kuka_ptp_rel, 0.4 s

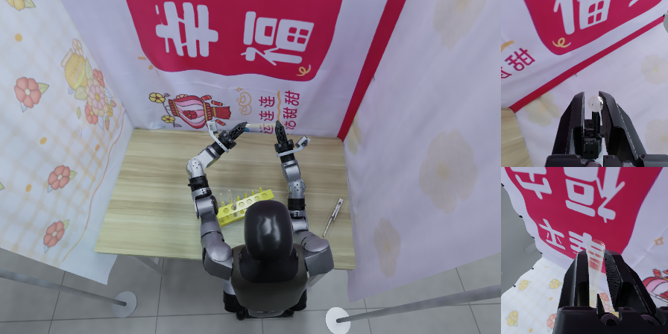R joints -53 7 -16 8 80 15 0, 442 -57 346, 83 25 50, 51 2 -86, 15. L joints -77 26 21 50 -75 63 -23, 445 59 348, 55 -77 33, -51 0 86, 13. Camera -178 47 1137, 50 -1 -87, -3 -100 -1

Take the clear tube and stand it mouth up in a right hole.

R: PTP_REL {A1 0.57, A2 -1.34, A3 -0.39, A4 -0.54, A5 0.52, A6 1.52, A7 0.08}
R: GRIP(0.0)
L: PTP_REL {A1 1.61, A2 0.60, A3 0.74, A4 -1.86, A5 -0.88, A6 1.16, A7 0.44}
L: GRIP(29.7)
